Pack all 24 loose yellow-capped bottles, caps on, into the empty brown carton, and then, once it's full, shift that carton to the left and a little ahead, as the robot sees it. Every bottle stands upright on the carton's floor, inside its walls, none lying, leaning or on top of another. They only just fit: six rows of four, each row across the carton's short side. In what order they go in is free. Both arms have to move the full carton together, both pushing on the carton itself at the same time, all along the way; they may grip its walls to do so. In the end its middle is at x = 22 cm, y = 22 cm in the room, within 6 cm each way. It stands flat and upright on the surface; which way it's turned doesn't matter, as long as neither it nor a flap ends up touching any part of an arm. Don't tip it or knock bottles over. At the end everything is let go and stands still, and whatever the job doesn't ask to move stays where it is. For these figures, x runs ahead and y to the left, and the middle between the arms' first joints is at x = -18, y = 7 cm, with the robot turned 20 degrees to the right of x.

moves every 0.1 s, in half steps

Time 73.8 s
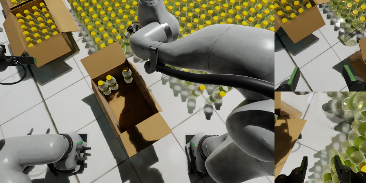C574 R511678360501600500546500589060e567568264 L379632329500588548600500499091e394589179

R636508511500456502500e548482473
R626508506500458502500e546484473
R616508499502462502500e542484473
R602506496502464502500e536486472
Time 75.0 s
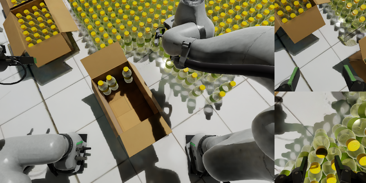C574 R543682360500600499513501599060e577564258 L379632329500588548600500499091e394589179

R504496504
R504496504
R504496502
R504496502
hold
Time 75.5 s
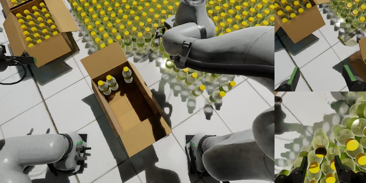C574 R543681360500600500512500599060e578564258 L379632329500588548600500499091e394589179

hold
hold
hold
hold
R500516502
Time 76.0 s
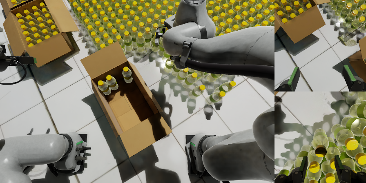C574 R543681360500600500512500599060e578564258 L379632329500588548600500499091e394589179

R500530504
R500540504
R500546506
R497546508
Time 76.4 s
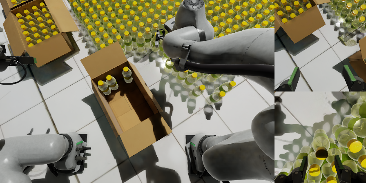C574 R543685360500600500512500599060e577565259 L379632329500588548600500499091e394589179

R497542508
R497538508
R497534508
R497530508
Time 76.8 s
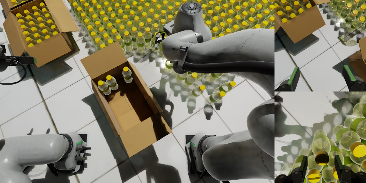C574 R543690360500600500512500599060e576565261 L379632329500588548600500499091e394589179

R498528506
R498522506
R498518506
R498514506500500500460
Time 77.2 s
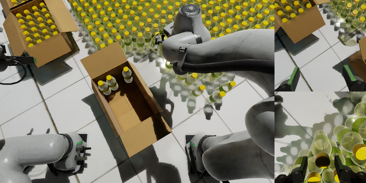C574 R543691360500600500512500599059e576566262 L379632329500588548600500499091e394589179

R497512508500500500460
R498510506498500500460
R498510506498500500460
R498508506498500500461
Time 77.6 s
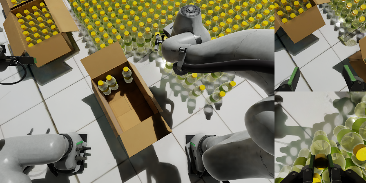C574 R543692360500600501512499599030e576566262 L379632329500588548600500499091e394589179

R498506506498500500470
R498506506498500500470
R498506506498500500470
R498506504
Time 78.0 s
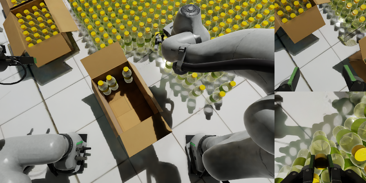C574 R543692360500600501512499599030e575566263 L379632329500588548600500499091e394589179

R498506502
R498506500
R498506500
R492488499
R486470497
R472440494498510500490
R460410491498520500490
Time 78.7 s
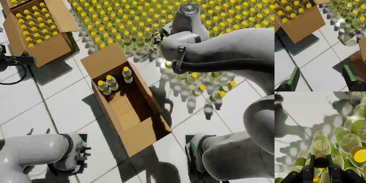C574 R542691361500600500512500599030e575566262 L379632329500588548600500499091e394589179

R439374482500528500490
R424346471500534500490
R440372470502526500490
R436368464502528500490
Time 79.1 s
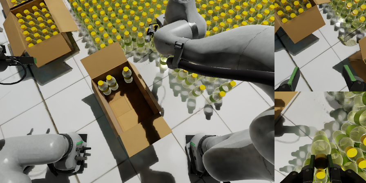C574 R532676359500600500524500597030e576564258 L379632329500588548600500499091e394589179

R432370462500530500490
R423356457500534498490
R413344454500536498490
R438376464500528500490
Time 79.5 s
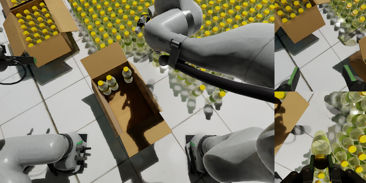C574 R520660355500600500537500593030e576563253 L379632329500588548600500499091e394589179

R438376462500528500490
R436376462500532498490
R413372454498536498490
R391368449500536500490
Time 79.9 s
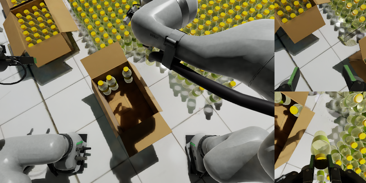C574 R509645351500600500548500588030e575563251 L379632329500588548600500499091e394589179

R389392451500536500490
R396420459500538500490
R404452466498538498490
R410472470496540498490
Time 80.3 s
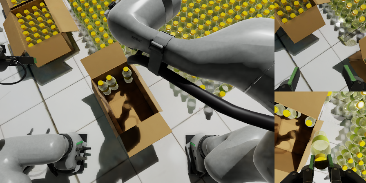C574 R493636345499600501561500579030e572564252 L379632329500588548600500499091e394589179

R410484470496538498490
R410486470498538498490
R412490468498538496490
R422490469500536496490
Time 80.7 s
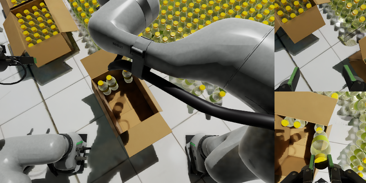C574 R479638340498600499573502568030e566566257 L379632329500588548600500499091e394589179

R441486476500530496490
R455486483502526496490
R465486488502524496490
R471484488502522494490
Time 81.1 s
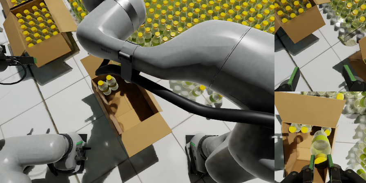C574 R471640338498600498580503560030e562568260 L379632329500588548600500499091e394589179

R473484488504520494490
R481482489504516494490
R485482489504516496490
R489484491502514496490
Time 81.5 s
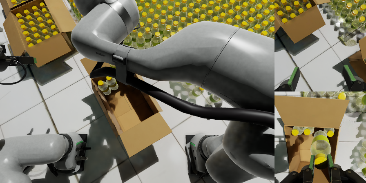C574 R467642337499600498584502555030e560569261 L379632329500588548600500499091e394589179

R490486493504514496490
R488488493504514496490
R490486493504514496490
R492482494504512498490
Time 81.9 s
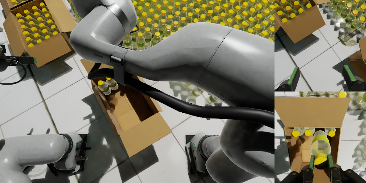C574 R466644336499600497586502551030e559569262 L379632329500588548600500499091e394589179

R494478496506508498490
R496474498506506498490
R498474498506506498490
R498474498506506498490
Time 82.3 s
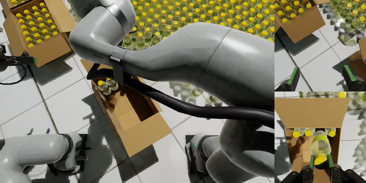C574 R465643336500600498586501550030e559570262 L379632329500588548600500499091e394589179

R500478496504506498490
R502482496
R508490495
R512494497
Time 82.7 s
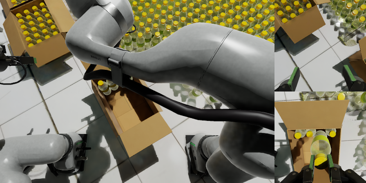C574 R464641336499600500588500548030e559569261 L379632329500588548600500499091e394589179

R512498497
R510498497
R504500496
hold
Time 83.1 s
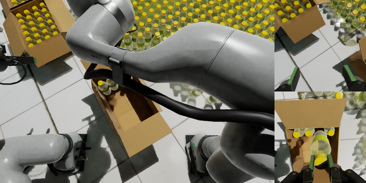C574 R465640336500600500588500548030e559569261 L379632329500588548600500499091e394589179

hold
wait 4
R500514498
R498528496
R496546496
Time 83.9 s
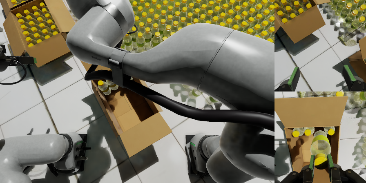C574 R466642335501600499588499548030e559569261 L379632329500588548600500499091e394589179

R494562500
R490578507
R487590511
R485598515
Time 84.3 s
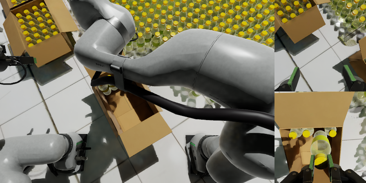C574 R466653334502600499588499548030e558570262 L379632329500588548600500499091e394589179

R483602517
R483604515
R485602513
R485602511
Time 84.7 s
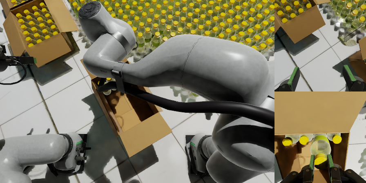C574 R465667335501600498587500548030e556571264 L379632329500588548600500499091e394589179

R489598511
R489572511
R489564511
R489556511
